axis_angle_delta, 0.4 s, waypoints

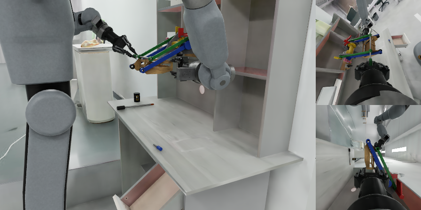R 471 10 284, -1 100 -2, 3 2 100, 41. L 381 199 314, 58 -59 -56, -71 -1 -71, 15. Camera 25 -881 410, 38 88 -28, 92 -40 0

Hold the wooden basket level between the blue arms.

right position: 0.0 -0.1 0.0; rotation: 0.40 -0.74 -0.55 0.8; gripper: 0.0
left position: -0.2 -1.9 0.1; rotation: -0.30 0.06 -0.95 0.6; gripper: 0.0
